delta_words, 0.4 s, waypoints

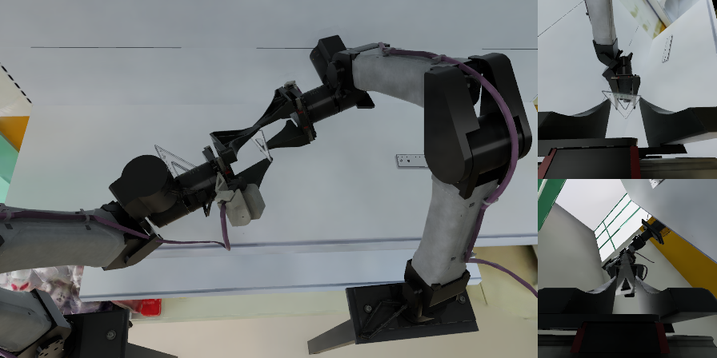R 18 543 367, -91 23 -34, 39 76 -52, 37. L 15 517 327, 87 -9 48, 37 76 -53, 56. Camera 713, 5 89 46, 100 -5 0

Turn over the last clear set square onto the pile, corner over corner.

R right 1 down 1 ccw 1 open 14 L down 1 tipaway 0 close 5
